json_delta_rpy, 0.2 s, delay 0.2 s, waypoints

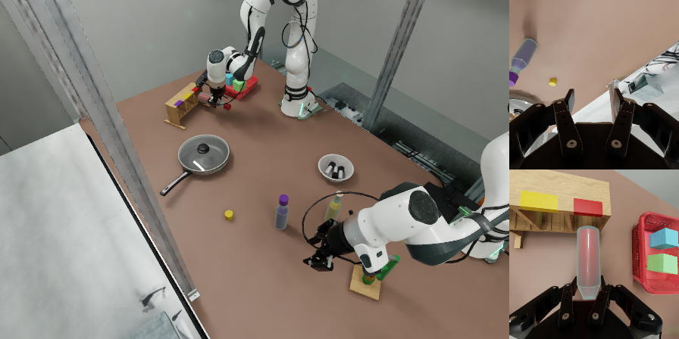R 368 -754 90, -10 -31 -95, -91 -36 21, 51. L 677 244 319, 30 -41 -86, 81 59 1, 59. Camera 1019 443 1100, -39 -52 -76, -80 61 0

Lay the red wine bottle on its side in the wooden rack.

{"right": {"position": {"x": 2.4, "y": 0.9, "z": -1.5}, "rotation": {"roll": 0.3, "pitch": -0.4, "yaw": 0.7}, "grip": 0.12}, "left": {"position": {"x": -0.8, "y": 1.0, "z": 0.9}, "rotation": {"roll": -0.1, "pitch": 0.0, "yaw": 0.0}, "grip": 0.65}}
